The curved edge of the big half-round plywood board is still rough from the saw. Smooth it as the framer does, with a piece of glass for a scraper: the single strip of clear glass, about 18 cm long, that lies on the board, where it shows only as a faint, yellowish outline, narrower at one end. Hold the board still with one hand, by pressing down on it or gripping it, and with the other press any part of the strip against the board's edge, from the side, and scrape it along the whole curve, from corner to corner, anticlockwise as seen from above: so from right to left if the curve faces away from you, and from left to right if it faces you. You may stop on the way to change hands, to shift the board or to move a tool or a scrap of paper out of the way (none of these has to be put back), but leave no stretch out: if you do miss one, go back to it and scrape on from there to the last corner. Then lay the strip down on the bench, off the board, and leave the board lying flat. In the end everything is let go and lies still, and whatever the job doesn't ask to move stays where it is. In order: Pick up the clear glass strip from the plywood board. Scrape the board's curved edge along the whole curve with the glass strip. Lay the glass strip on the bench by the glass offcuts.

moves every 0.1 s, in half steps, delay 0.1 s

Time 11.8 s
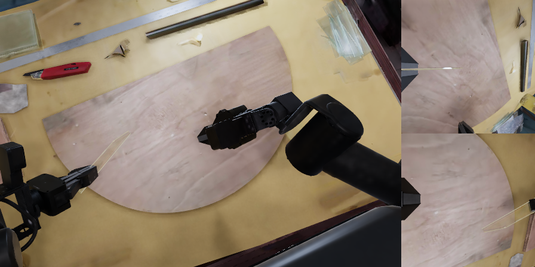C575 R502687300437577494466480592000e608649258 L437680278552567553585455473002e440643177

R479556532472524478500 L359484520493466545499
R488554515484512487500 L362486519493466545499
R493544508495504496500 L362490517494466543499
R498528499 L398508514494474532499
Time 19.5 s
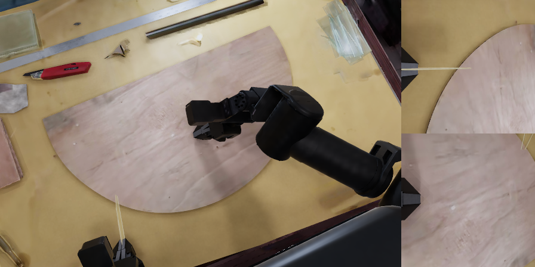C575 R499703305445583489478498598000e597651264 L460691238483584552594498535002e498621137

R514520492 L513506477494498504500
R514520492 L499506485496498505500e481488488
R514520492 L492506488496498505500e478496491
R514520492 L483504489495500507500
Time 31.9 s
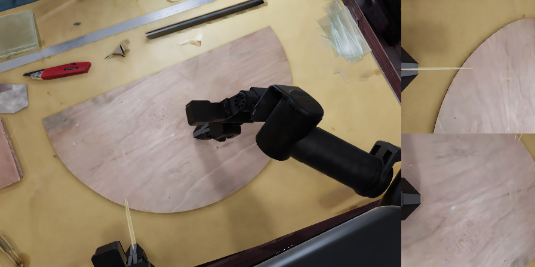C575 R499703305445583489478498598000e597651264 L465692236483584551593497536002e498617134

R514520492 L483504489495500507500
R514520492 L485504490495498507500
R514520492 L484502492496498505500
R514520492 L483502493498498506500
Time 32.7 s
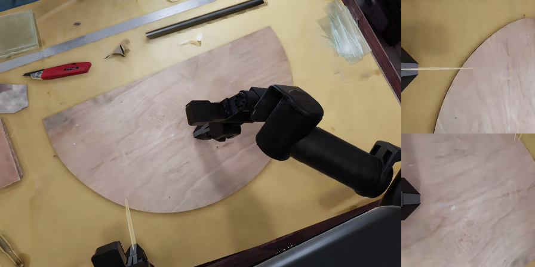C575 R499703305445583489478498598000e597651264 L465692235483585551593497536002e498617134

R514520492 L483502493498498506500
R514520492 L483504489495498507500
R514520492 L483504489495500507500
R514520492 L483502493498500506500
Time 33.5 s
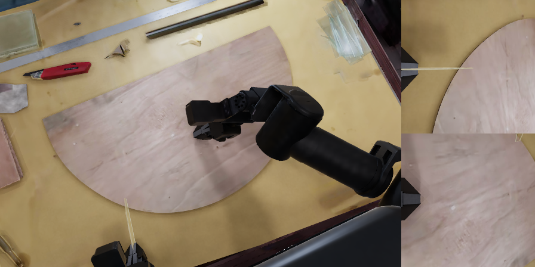C575 R499703305445583489478498598000e597651264 L465692236483584551593497536002e498617134

R514520492 L485504490496500505500
R514520492 L484502492496500505500
R514520492 L481502493497498507500
R514520492 L481502493497498507500
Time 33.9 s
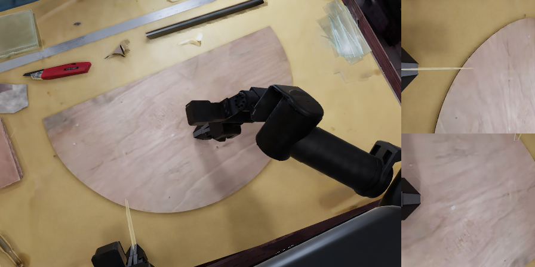C575 R499703305445583489478498598000e597651264 L465692235484585551593497536002e498617134

R514520492 L484504492498500506500
R514520492 L485504490496500505500
R514520492 L483504489495498507500
R514520492 L484504492497498507500
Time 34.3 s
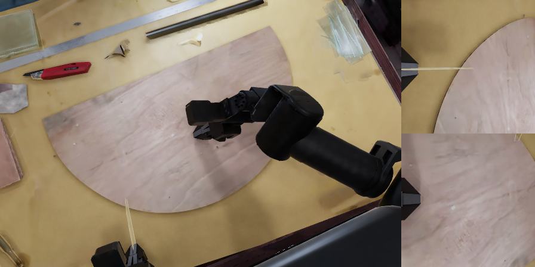C575 R499703305445583489478498598000e597651264 L465692235484585551593497536002e498617134

R514520492 L483502493498498506500
R514520492 L485504490496500505500
R514520492 L485504490496500505500
R514520492 L484502492497498507500
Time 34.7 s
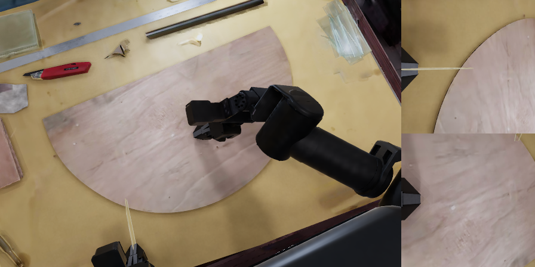C575 R499703305445583489478498598000e597651264 L465692235484584551593497536002e498617134

R514520492 L482502491497498507500
R514520492 L484504492496500505500
R514520492 L484504492496500505500
R514520492 L481502493497498507500
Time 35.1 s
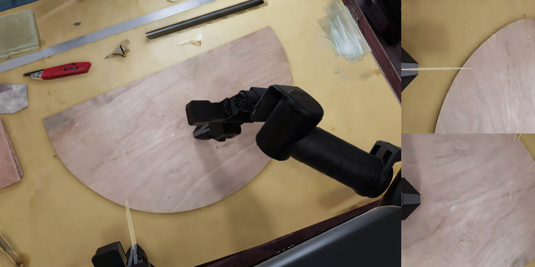C575 R499703305445583489478498598000e597651264 L465692235484585551593497536002e498617134

R514520492 L482502491497498507500
R514520492 L484504492496500505500
R514520492 L485504490496500505500
R514520492 L481502493497498507500
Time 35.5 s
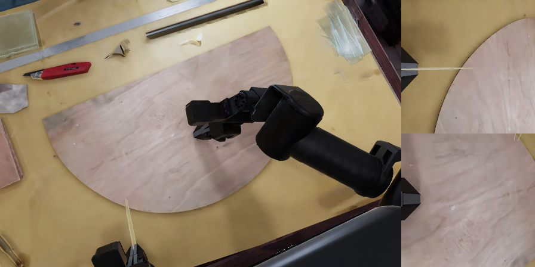C575 R499703305445583489478498598000e597651264 L465692235484585551593497536002e498617134

R514520492 L483502493497498507500
R514520492 L484502492498500506500
R514520492 L484504492496500505500
R514520492 L483504489495498507500
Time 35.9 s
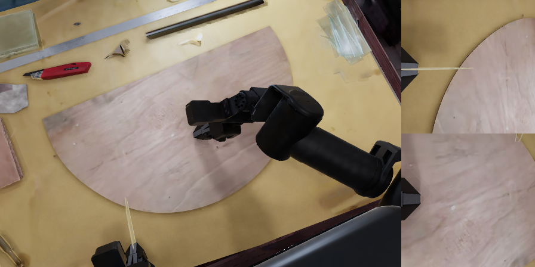C575 R499703305445583489478498598000e597651264 L465692236484584551593497535002e498617134

R514520492 L482502491497498507500
R514520492 L484502492498498506500
R514520492 L485504490496500505500
R514520492 L485504490496500505500
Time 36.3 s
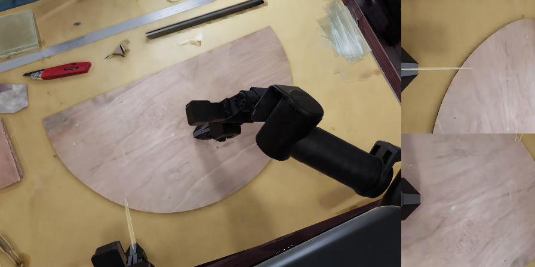C575 R499703305445583489478498598000e597651264 L465692236483584551593497536002e498617134

R514520492 L482504491497498507500
R514520492 L481502493497498507500
R514520492 L485504490496500505500
R514520492 L485504490496500505500
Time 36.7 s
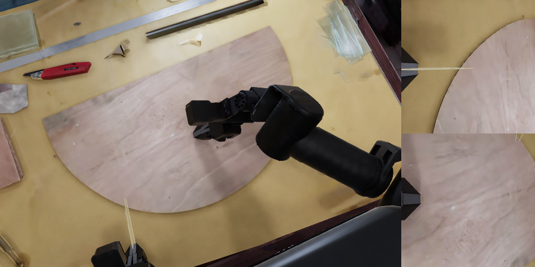C575 R499703305445583489478498598000e597651264 L465692235483584551593497536002e498617134

R514520492 L481502493497498507500
R514520492 L483502493497498507500
R514520492 L484502492498500506500
R514520492 L484504492496500505500
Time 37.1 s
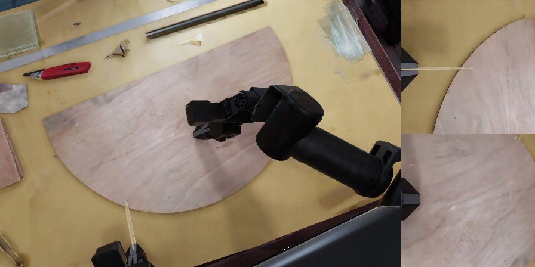C575 R499703305445583489478498598000e597651264 L465692236483584551593497536002e498617134

R514520492 L483504489495498507500
R514520492 L481502493497498507500
R514520492 L483502493498498506500
R514520492 L484504492496500505500
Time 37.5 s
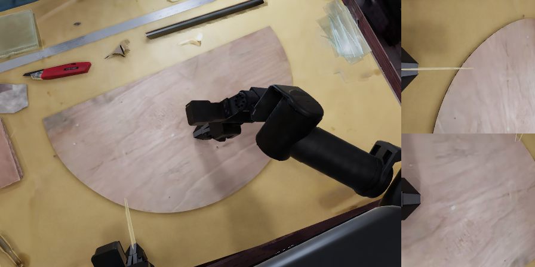C575 R499703305445583489478498598000e597651264 L465692236483584551593497536002e498617134

R514520492 L485504490495500507500
R514520492 L482502491497498507500
R514520492 L483502493498498506500
R514520492 L484504492496498505500
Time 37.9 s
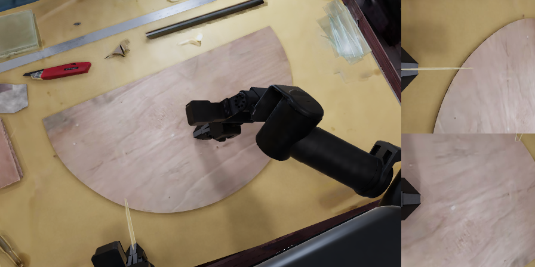C575 R499703305445583489478498598000e597651264 L465692236483584551593497536002e498617134

R514520492 L482504491496500505500
R514520492 L481502493497500507500
R514520492 L482502491497498507500
R514520492 L484502492498498506500
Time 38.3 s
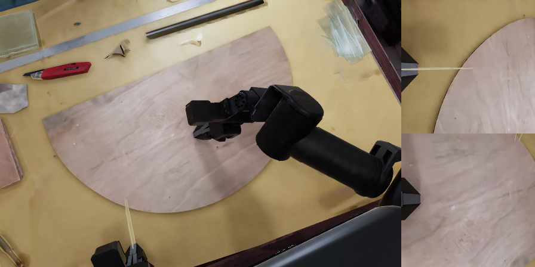C575 R499703305445583489478498598000e597651264 L465692236484585551593497536002e498617134

R514520492 L485504490496498505500
R514520492 L485504490495498507500
R514520492 L484502492497500507500
R514520492 L483502493498500506500
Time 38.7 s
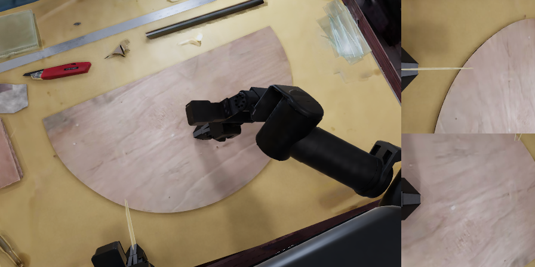C575 R499703305445583489478498598000e597651264 L465692235483585551593497536002e498617134

R514520492 L483504489496500505500
R514520492 L483504489495498507500
R514520492 L483502493497498507500
R514520492 L483502493498498506500
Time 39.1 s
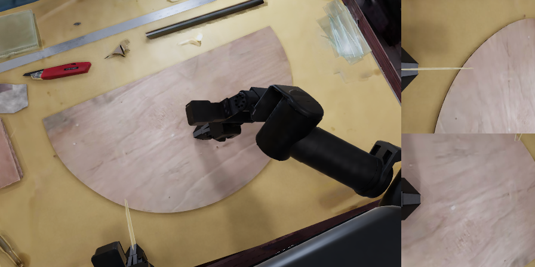C575 R499703305445583489478498598000e597651264 L465692235483585551593497536002e498617134

R514520492 L482502491498498506500
R514520492 L482502491498500506500
R514520492 L485504490496500505500
R514520492 L485504490495498507500
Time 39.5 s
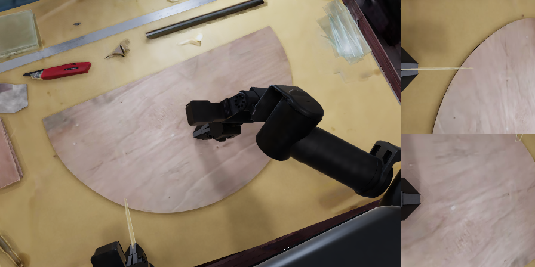C575 R499703305445583489478498598000e597651264 L465692236484584551593496536002e498617134

R514520492 L484504492495498507500
R514520492 L483502493498500506500
R514520492 L483502493498500506500
R514520492 L482504491497498507500
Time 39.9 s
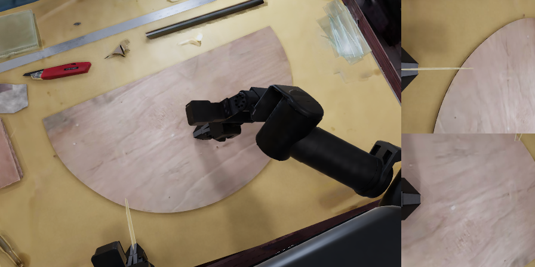C575 R499703305445583489478498598000e597651264 L465692236484584551593497535002e498617134

R514520492 L485504490495498507500
R514520492 L485504490496498505500
R514520492 L484502492498500506500
R514520492 L481502493497500507500
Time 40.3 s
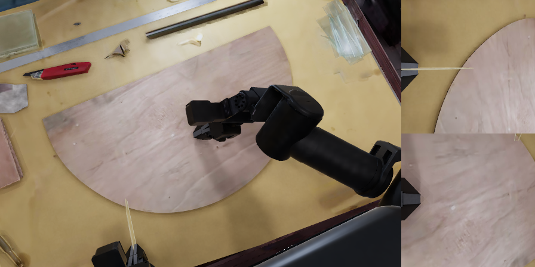C575 R499703305445583489478498598000e597651264 L465692235484584551593497536002e498617134

R514520492 L483504489495498507500
R514520492 L482504491495498507500
R514520492 L483504493498498506500
R514520492 L483502493498500506500
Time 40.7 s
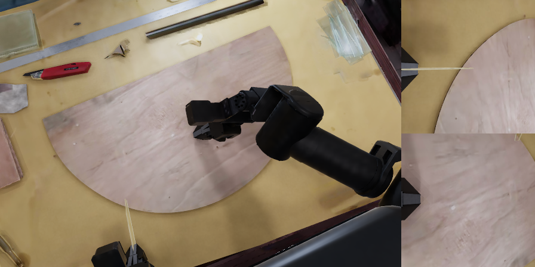C575 R499703305445583489478498598000e597651264 L465692235483585551593497536002e498617134

R514520492 L485504490496500505500
R514520492 L485504490495498507500
R514520492 L484502492497498507500
R514520492 L484502492498500506500
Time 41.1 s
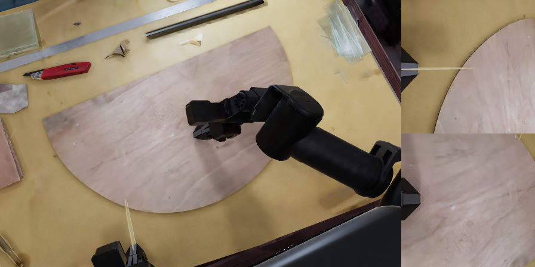C575 R499703305445583489478498598000e597651264 L465692235483584551593497536002e498617134

R514520492 L482504491496500505500
R514520492 L482504491495498507500
R514520492 L483502493497498507500
R514520492 L484502492498500506500
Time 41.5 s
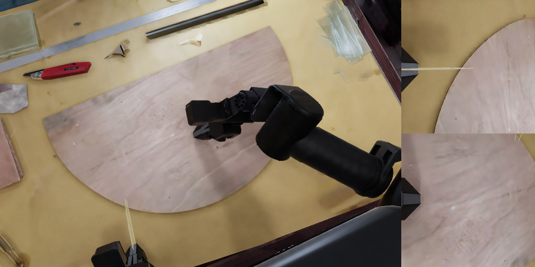C575 R499703305445583489478498598000e597651264 L465692235483585551593497536002e498617134

R514520492 L482502491498500506500
R514520492 L483504489495498507500
R514520492 L485504490495498507500
R514520492 L484502492498498506500
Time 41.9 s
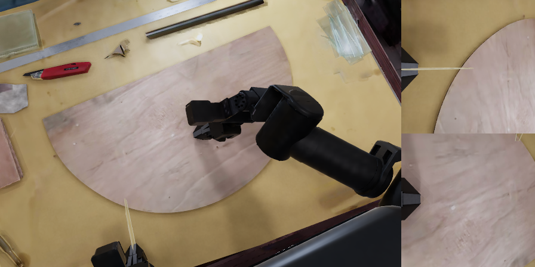C575 R499703305445583489478498598000e597651264 L465692235483585551593497536002e498617134

R514520492 L483502493498498506500
R514520492 L485504490496500505500
R514520492 L484504492496500505500
R514520492 L481502493497498507500
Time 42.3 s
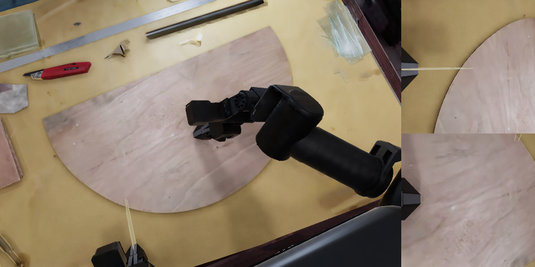C575 R499703305445583489478498598000e597651264 L465692235484585551593496536002e498617134

R514520492 L481502493497498507500
R514520492 L484504492498500506500
R514520492 L485504490496500505500
R514520492 L483504489495498507500
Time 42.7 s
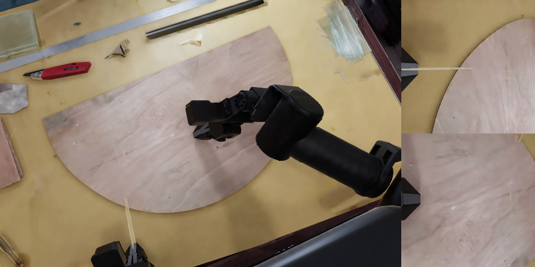C575 R499703305445583489478498598000e597651264 L465692236484584551593496536002e498617134

R514520492 L482502491497498507500
R514520492 L483502493498500506500
R514520492 L485504490496500505500
R514520492 L483504489495498507500
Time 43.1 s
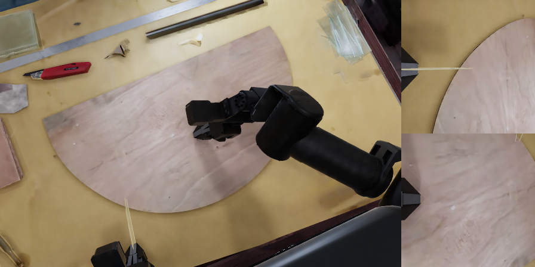C575 R499703305445583489478498598000e597651264 L465692236484584551593497536002e498617134

R514520492 L484502492497498507500
R514520492 L483502493498500506500
R514520492 L484504492496500505500
R514520492 L483504489495498507500
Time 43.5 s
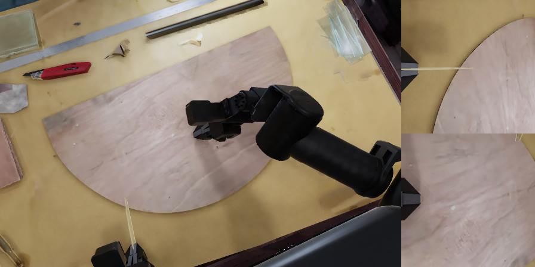C575 R499703305445583489478498598000e597651264 L465692235484584551593496535002e498617134

R514520492 L483502493497498507500
R514520492 L483502493498498506500
R514520492 L484504492496500505500
R514520492 L482504491495500507500
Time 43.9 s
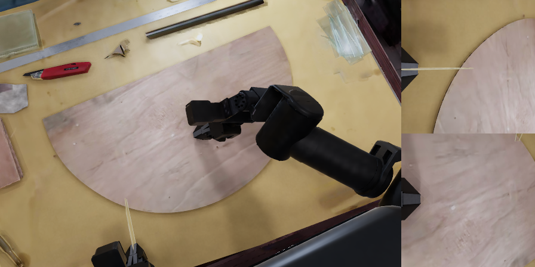C575 R499703305445583489478498598000e597651264 L465692235484585551593497536002e498617134

R514520492 L481502493497498507500
R514520492 L483502493498498506500
R514520492 L484502492498498506500
R514520492 L485502490498500506500
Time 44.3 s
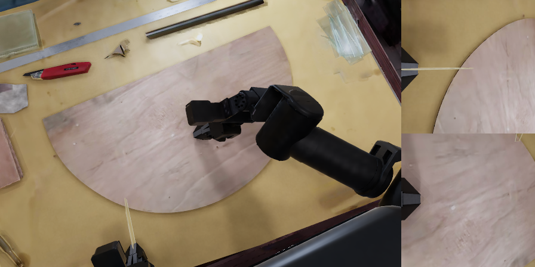C575 R499703305445583489478498598000e597651264 L465692236483584551593497536002e498617134

R514520492 L483504489495500507500
R514520492 L483506489495498507500
R514520492 L481502493497498507500
R514520492 L484502492498498506500
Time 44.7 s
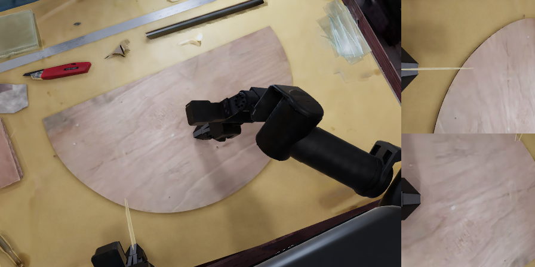C575 R499703305445583489478498598000e597651264 L465692236483584551593497536002e498617134

R514520492 L485504490496500505500
R514520492 L485504490495500507500
R514520492 L482504491497498507500
R514520492 L483502493498498506500
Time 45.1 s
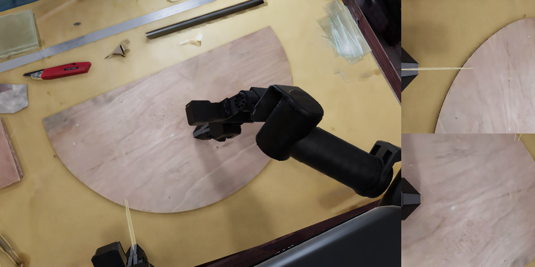C575 R499703305445583489478498598000e597651264 L465692235483584551593497536002e498617134

R514520492 L485504490496498505500
R514520492 L484504492496500505500
R514520492 L481502493497500507500
R514520492 L481502493497498507500
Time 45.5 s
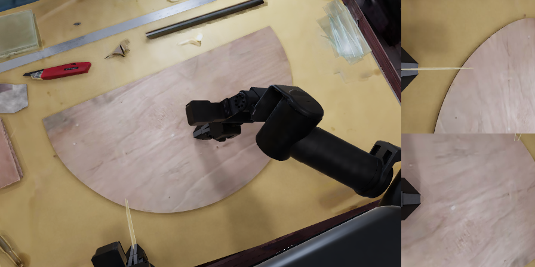C575 R499703305445583489478498598000e597651264 L465692235484584551593497536002e498617134

R514520492 L482502491495498507500
R514520492 L485504490496498505500
R514520492 L483502493498500506500
R514520492 L484502492498500506500
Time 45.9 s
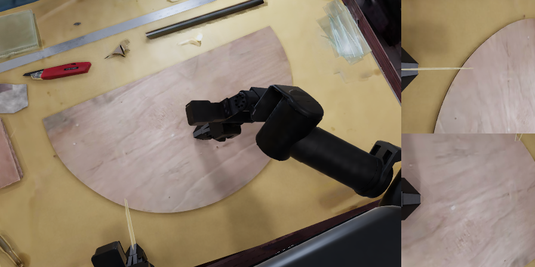C575 R499703305445583489478498598000e597651264 L465692235483585551593497536002e498617134

R514520492 L482504491497498507500
R514520492 L485504490495498507500
R514520492 L485504490496500505500
R514520492 L484504492498500506500
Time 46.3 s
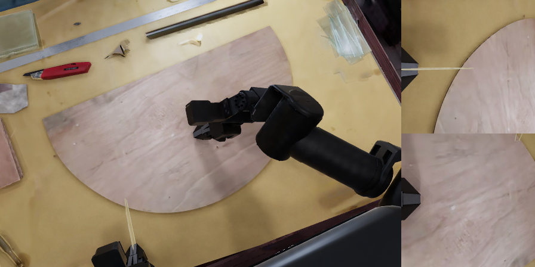C575 R499703305445583489478498598000e597651264 L465692235484585551593497536002e498617134

R514520492 L481502493497498507500
R514520492 L483504489495498507500
R514520492 L484504492496498505500
R514520492 L484502492498500506500
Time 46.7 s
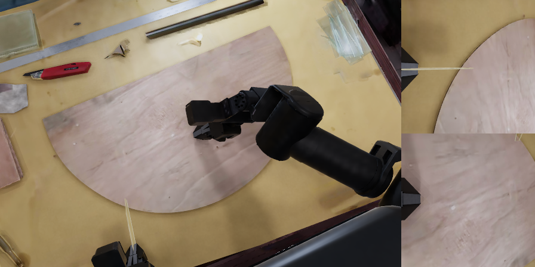C575 R499703305445583489478498598000e597651264 L465692235483585551593497536002e498617134

R514520492 L483502493498500506500
R514520492 L483504489495498507500
R514520492 L482504491495498507500
R514520492 L483502493498498506500
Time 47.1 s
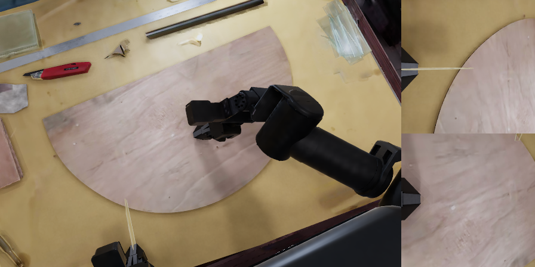C575 R499703305445583489478498598000e597651264 L465692235483585551593497536002e498617134

R514520492 L483502493498500506500
R514520492 L479504494500500506500
R514520492 L474504496501500509500
R514520492 L463506503505500510500
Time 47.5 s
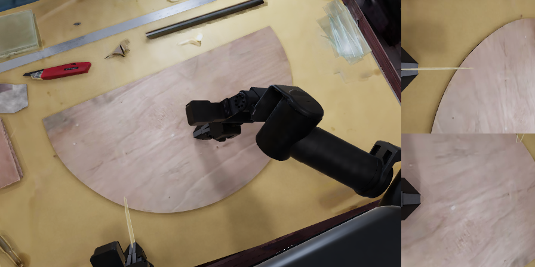C575 R499703305445583489478498598000e597651264 L464692236483583553593496535002e497617134

R514520492 L453506510508500512500e447500488
R514520492 L448506512510500513500e435500485
R514520492 L446504513512502513500
R514520492 L458504509506500511500
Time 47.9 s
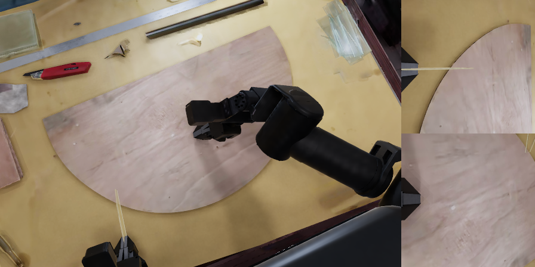C575 R499703305445583489478498598000e597651264 L458692240481578560594497534002e489617132

R514520492 L467506502503500510500e457498494
R514520492 L475504499502500507500e460496493
R514520492 L480506490497500507500
R514520492 L484504492496498505500
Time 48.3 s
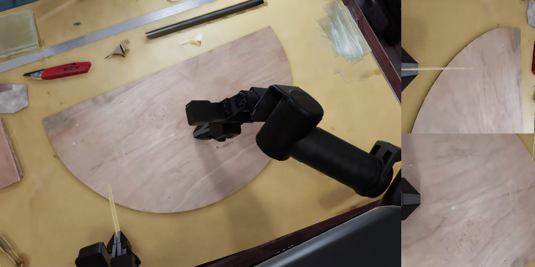C575 R499703305445583489478498598000e597651264 L455692242480574564594497534002e484617132

R514520492 L484502492496498505500
R514520492 L483500493498500506500
R514520492 L483500495497500507500
R514520492 L483502493497498507500
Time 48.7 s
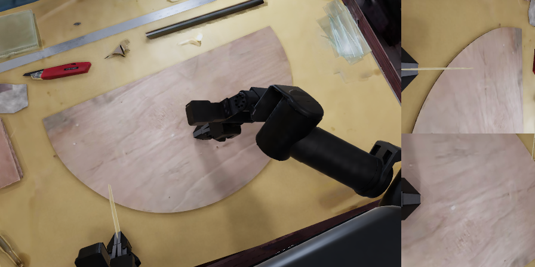C575 R499703305445583489478498598000e597651264 L455692242480575563594497534002e484617132

R514520492 L485502494498498506500
R514520492 L485502494498498506500
R514520492 L483502493498500506500
R514520492 L483502493498500506500
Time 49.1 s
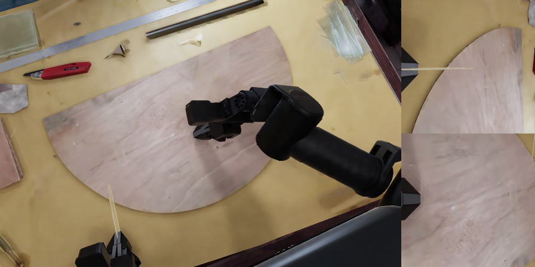C575 R499703305445583489478498598000e597651264 L455692242480575563594497534002e484616132

R514520492 L483504493497498507500
R514520492 L484504492497498507500
R514520492 L486504492498498506500
R514520492 L484504492496500505500
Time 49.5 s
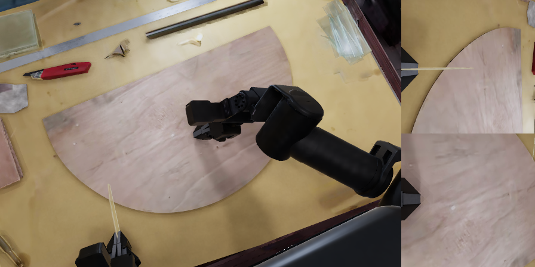C575 R499703305445583489478498598000e597651264 L455692242479574564594497534002e484616132

R514520492 L484504492496500505500
R514520492 L483500493497498507500
R514520492 L484500496498498506500
R514520492 L484500496498500506500
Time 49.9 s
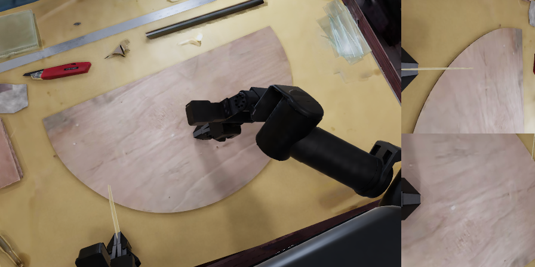C575 R499703305445583489478498598000e597651264 L455692242480575563594497534002e484616132

R514520492 L483502495498500506500
R514520492 L483502495497498507500
R514520492 L483502493497498507500
R514520492 L485502494498500506500
